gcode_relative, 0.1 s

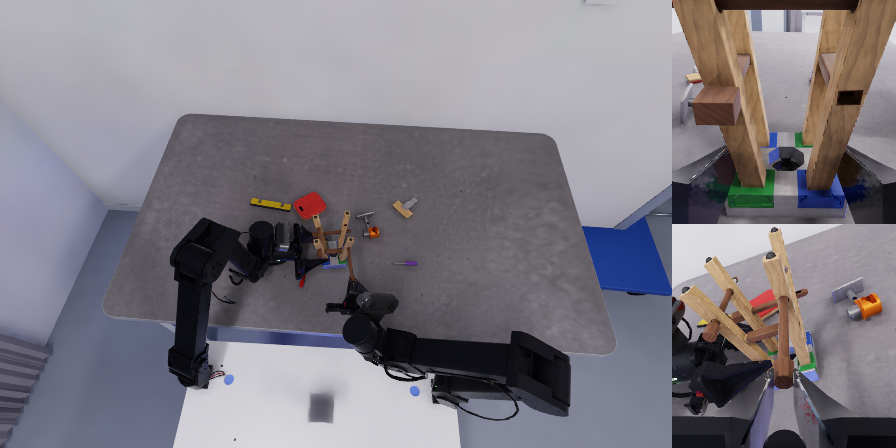R 216 -67 129, 91 27 -31, 14 -91 -39, 12. L 345 16 44, 14 -98 -13, -99 -15 1, 61. Camera -108 -41 973, 50 3 -86, 5 -100 0

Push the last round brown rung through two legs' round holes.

T1 G91 G1 X5.0 Y0.7 Z-0.2 A0.0 B0.0 C0.0 S0.0
T2 G91 G1 X0.0 Y0.0 Z0.0 A0.0 B0.0 C0.0 S20.0
